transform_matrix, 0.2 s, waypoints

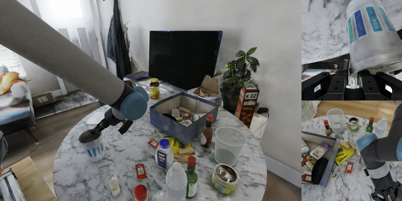R 383 133 133, -46 64 -61, -87 -45 17, 11. Camera 150 -422 551, 67 59 -46, 64 -77 -5
matrix: 0.167 -0.873 -0.457 0.383 -0.616 -0.455 0.643 0.133 -0.770 0.175 -0.614 0.133; gripper: 0.011

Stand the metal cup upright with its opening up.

matrix: 0.138 -0.883 -0.449 0.385 -0.612 -0.432 0.663 0.128 -0.779 0.183 -0.600 0.128; gripper: 0.000
